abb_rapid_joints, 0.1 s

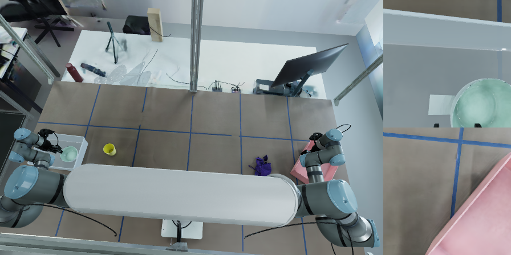R joints 88 -103 105 -92 134 -4, 354 -811 188, -12 4 -99, 7 -100 -5, 88. L joints -89 -78 -72 -123 -148 -2, 362 906 86, -1 -20 -98, -4 -98 20, 46. Camera -146 -22 1637, 43 0 -90, 4 -100 2
T_ROB_R: MoveAbsJ [88.1,-103.4,104.7,-92.0,134.0,-4.2], vmax, fine, tool0;
T_ROB_R: g_MoveTo 87.6;
T_ROB_L: MoveAbsJ [-89.4,-78.1,-72.0,-123.2,-148.3,-1.9], vmax, fine, tool0;
T_ROB_L: g_MoveTo 45.7;

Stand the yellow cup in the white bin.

T_ROB_L: MoveAbsJ [-92.3,-77.3,-76.9,-114.5,-148.4,3.6], vmax, fine, tool0;
T_ROB_L: g_MoveTo 45.6;
